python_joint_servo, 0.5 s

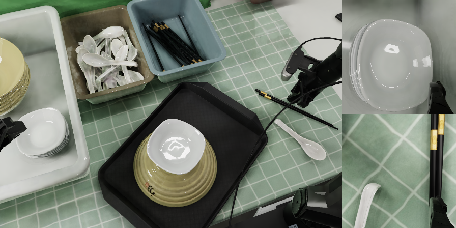R joints -35 102 -59 18 53 -88, 289 -431 52, 14 17 -97, 68 -73 -3, 27. L joints 18 84 -55 -51 51 32, 355 268 167, 53 -46 -71, 3 -83 56, 20. Camera 7 21 749, 43 -14 -89, -31 -95 0
right.servo_j([-0.613, 1.778, -1.038, 0.310, 0.933, -1.536])
right.gripper.move(0.027)
left.servo_j([0.307, 1.462, -0.952, -0.888, 0.886, 0.564])
left.gripper.move(0.020)

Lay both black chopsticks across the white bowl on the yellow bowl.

right.servo_j([-0.621, 1.825, -0.969, 0.348, 0.826, -1.596])
right.gripper.move(0.028)
